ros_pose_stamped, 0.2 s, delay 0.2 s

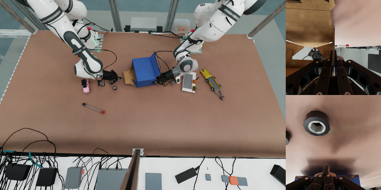R 385 -179 43, -19 69 -70, -97 -24 3, 0. L 430 117 70, 22 -86 -46, 96 27 -4, 4. Camera 839 28 932, -32 0 -95, -2 100 1
right_pose: {position: {x: 0.3852, y: -0.1788, z: 0.0431}, orientation: {x: -0.724, y: 0.572, z: 0.312, w: 0.226}}
right_gripper: {position: 0.0000}
left_pose: {position: {x: 0.4301, y: 0.1175, z: 0.0702}, orientation: {x: 0.509, y: 0.685, z: -0.328, w: 0.405}}
left_gripper: {position: 0.0039}

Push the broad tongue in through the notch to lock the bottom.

right_pose: {position: {x: 0.3821, y: -0.1436, z: 0.0331}, orientation: {x: -0.724, y: 0.573, z: 0.301, w: 0.238}}
left_pose: {position: {x: 0.4301, y: 0.1175, z: 0.0703}, orientation: {x: 0.509, y: 0.685, z: -0.328, w: 0.405}}
left_gripper: {position: 0.0000}
